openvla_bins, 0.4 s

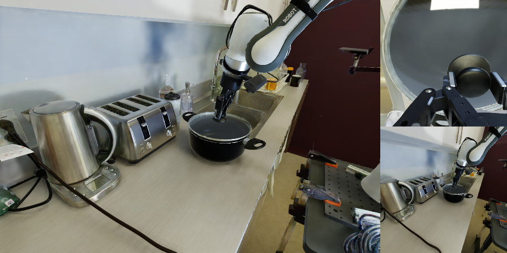R 120 -49 721, -19 81 55, -55 37 -74, 46. Camera 450, 3 -89 -46

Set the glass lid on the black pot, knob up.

128 136 132 128 128 128 17
